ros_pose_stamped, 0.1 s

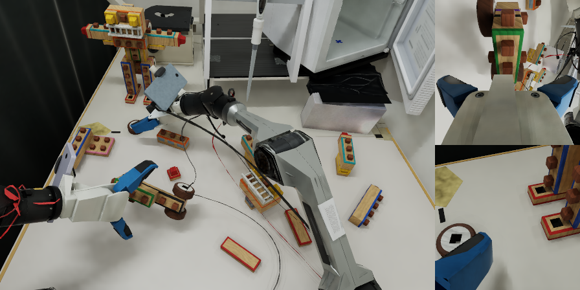R 537 166 61, 35 79 -50, 91 -41 0, 75. L 219 106 119, 47 -64 -61, 53 -34 78, 29. Camera -136 -16 705, 66 -5 -75, -3 -100 5
right_pose: {position: {x: 0.5368, y: 0.1658, z: 0.0611}, orientation: {x: -0.727, y: -0.472, z: -0.418, w: 0.271}}
right_gripper: {position: 0.0748}
left_pose: {position: {x: 0.2189, y: 0.1064, z: 0.1187}, orientation: {x: 0.814, y: 0.374, z: 0.092, w: 0.434}}
left_gripper: {position: 0.0293}

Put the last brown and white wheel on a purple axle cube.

right_pose: {position: {x: 0.5400, y: 0.1739, z: 0.0496}, orientation: {x: -0.726, y: -0.472, z: -0.420, w: 0.271}}
right_gripper: {position: 0.0759}
left_pose: {position: {x: 0.2191, y: 0.1065, z: 0.1188}, orientation: {x: 0.814, y: 0.374, z: 0.092, w: 0.434}}
left_gripper: {position: 0.0000}
